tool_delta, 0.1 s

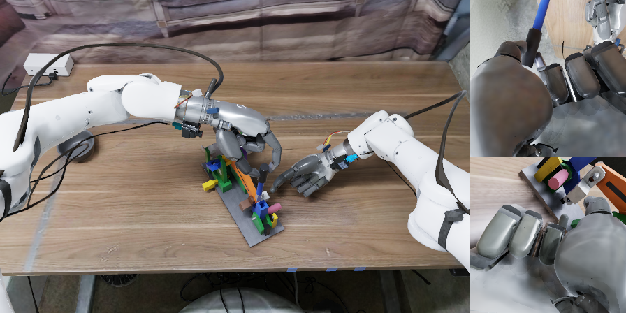R 105 815 469, -78 3 -62, 8 -99 -15, 32, tips -44 -140 236, -41 -183 236, -14 -141 137, 7 -140 130, 21 -146 122. L 57 630 398, 28 80 -54, 88 1 48, 15, tips -55 158 216, -57 182 217, -25 149 131, -6 151 126, 10 156 118. Camera 877, 0 82 57, 100 0 0

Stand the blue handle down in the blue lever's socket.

R502510497500500500502t500500500i500500500m500500500r500500500l500500500 L500501500500499500485t500500500i500500500
